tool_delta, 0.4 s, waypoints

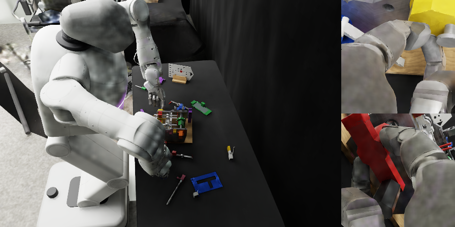R -60 979 728, -40 19 89, -31 -95 6, 22, tips -44 -80 196, -43 -111 197, -24 -78 97, -5 -82 91, 16 -87 80. L -37 986 945, 19 24 -95, -23 95 19, 0, tips -38 91 188, -39 95 188, -25 77 99, -5 79 94, 14 83 85. Camera 1058, 0 73 69, 100 0 0

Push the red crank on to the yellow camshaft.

R498500505500500500478t500500500 L500500500t500500500
